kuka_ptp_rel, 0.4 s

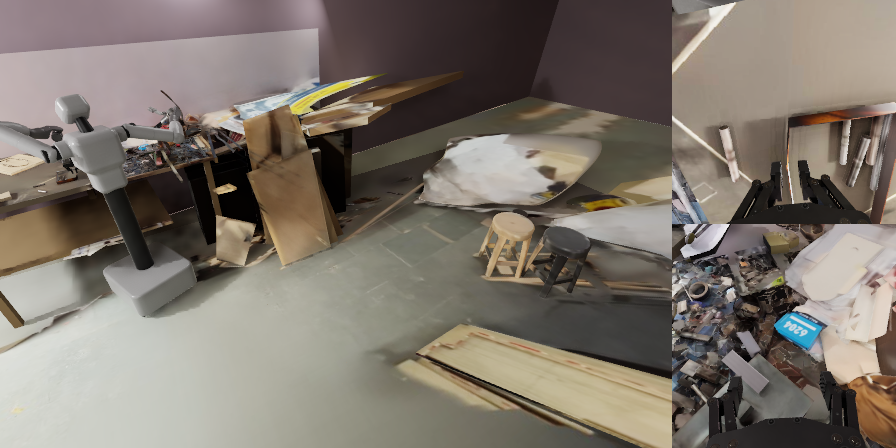R joints -46 61 65 -87 35 29 71, 359 -543 144, 72 40 -57, 48 -88 -1, 72. L joints -125 29 125 -117 -4 -32 -60, 305 84 48, 0 0 -100, 33 94 0, 16. Camera -2399 723 1097, 49 -66 -57, -80 -60 0

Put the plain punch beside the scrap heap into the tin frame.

R: GRIP(72.4)
L: PTP_REL {A1 0.94, A2 -5.84, A3 -1.86, A4 1.47, A5 -3.44, A6 4.34, A7 0.07}
L: GRIP(17.3)
